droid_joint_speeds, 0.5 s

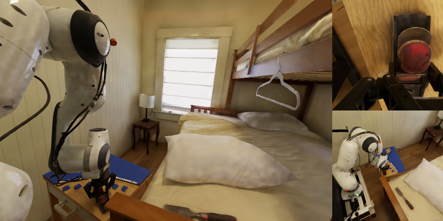R joints 21 34 0 -143 -15 178 146, 394 175 -35, 0 0 -100, 94 -33 0, 47. Camera 15 -280 538, 90 37 -24, 39 -92 7

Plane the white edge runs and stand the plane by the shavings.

[0.31, 0.03, 0.15, 0.28, -0.09, -0.27, -0.24, 0.92]
